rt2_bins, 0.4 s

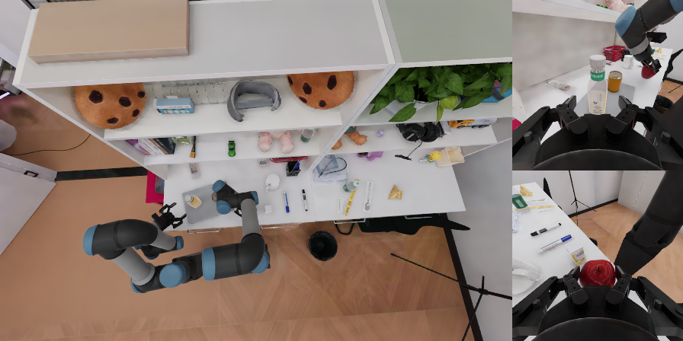R 287 -222 98, -48 -55 -68, -76 65 0, 72. L 346 191 159, 56 -72 -40, -79 -61 0, 85. Camera 123 -230 1553, 27 -4 -96, -14 -99 0

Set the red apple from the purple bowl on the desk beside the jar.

0 128 128 119 128 129 128 159 128 128 128 128 128 128 0
